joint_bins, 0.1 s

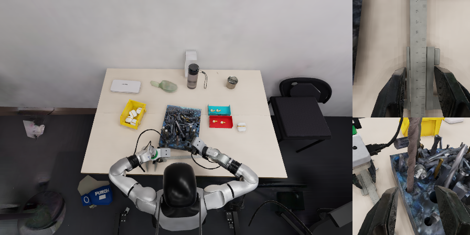R joints -41 -79 40 -31 69 12 8, 285 -55 134, 52 78 -35, 84 -54 3, 38. L joints -75 65 -74 -19 -37 45 -43, 241 90 15, 0 -36 -93, -100 1 0, 29. Camera -29 12 1076, 45 -2 -89, -6 -100 -1

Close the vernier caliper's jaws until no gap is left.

124 112 127 138 123 133 159 119 128 128 128 128 128 128 128 0
